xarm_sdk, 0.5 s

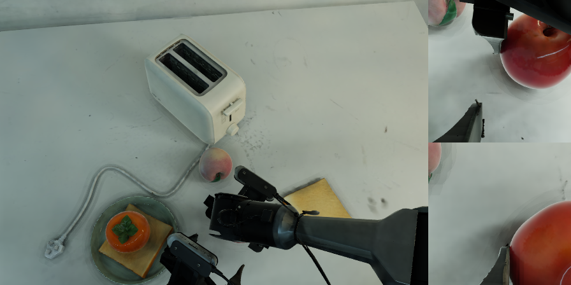R 197 -26 50, 19 -16 -97, -67 -74 -1, 76. L 132 33 77, 57 -56 -61, -63 -77 11, 99. Camera 24 47 767, 45 -5 -89, -10 -99 0
right.set_servo_cartesian([197.0, -26.0, 49.8, -179.6, -14.6, -42.2])
right.set_gripper_position(644)
left.set_servo_cartesian([131.8, 33.0, 77.1, 169.3, -51.8, -31.1])
left.set_gripper_position(847)

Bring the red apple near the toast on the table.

right.set_servo_cartesian([195.9, -24.2, 48.8, -179.8, -15.2, -40.3])
right.set_gripper_position(594)
left.set_servo_cartesian([138.6, 25.8, 81.6, 180.6, -54.7, -40.8])
left.set_gripper_position(850)
